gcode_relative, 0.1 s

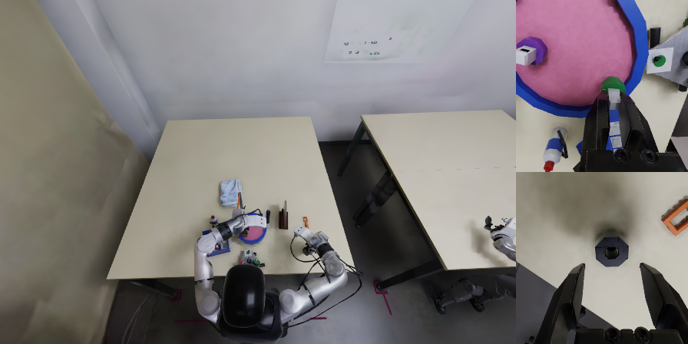R 253 -273 45, 6 10 -99, 72 -70 -2, 50. L 315 34 119, -2 -6 -100, -100 6 2, 11. Camera -65 -41 1072, 62 1 -79, 0 -100 -2

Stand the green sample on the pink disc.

T1 G91 G1 X0.0 Y0.0 Z0.0 A0.0 B0.0 C0.0 S50.2
T2 G91 G1 X0.2 Y0.1 Z-1.1 A0.1 B-0.2 C0.0 S0.0
